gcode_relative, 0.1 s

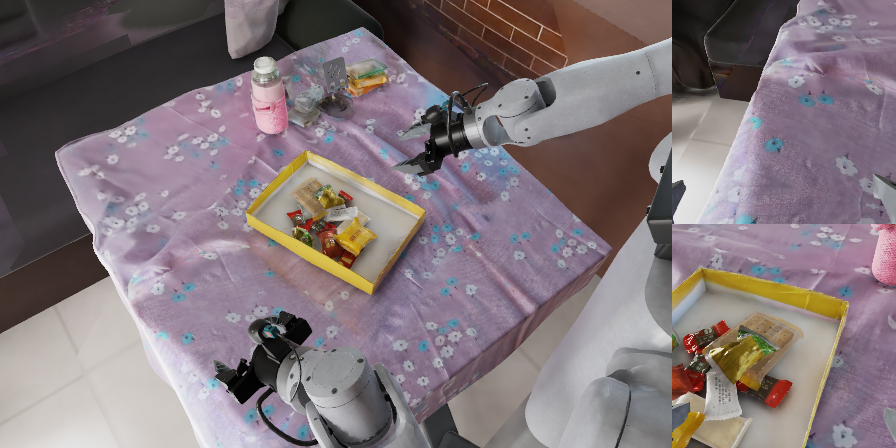R 448 -294 170, 77 23 -59, 29 -96 -1, 82. L 460 205 183, 81 -9 -57, -14 -99 -3, 83. Camera 170 431 959, 30 -51 -80, -85 -52 2

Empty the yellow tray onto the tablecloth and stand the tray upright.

T1 G91 G1 X4.3 Y-1.2 Z-12.3 A-0.4 B0.3 C-3.4 S42.3
